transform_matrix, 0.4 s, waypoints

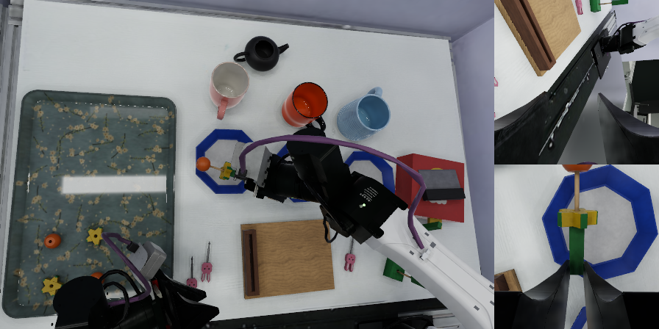R 367 62 97, 21 64 -74, 96 -27 4, 13. L 149 157 136, 31 -91 -28, -29 -37 89, 49. Camera 300 200 708, 15 -21 -97, -2 -98 21
right matrix: 0.169 0.963 0.209 0.367 0.717 -0.266 0.645 0.062 0.677 0.041 -0.735 0.097; gripper: 0.013
left matrix: 0.905 -0.286 0.314 0.149 0.199 -0.367 -0.909 0.157 0.375 0.885 -0.275 0.136; gripper: 0.049

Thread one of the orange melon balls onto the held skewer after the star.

right matrix: 0.236 0.945 0.228 0.379 0.684 -0.328 0.652 0.061 0.690 0.002 -0.724 0.061; gripper: 0.000
left matrix: 0.896 -0.313 0.315 0.154 0.196 -0.357 -0.913 0.149 0.398 0.880 -0.259 0.134; gripper: 0.048
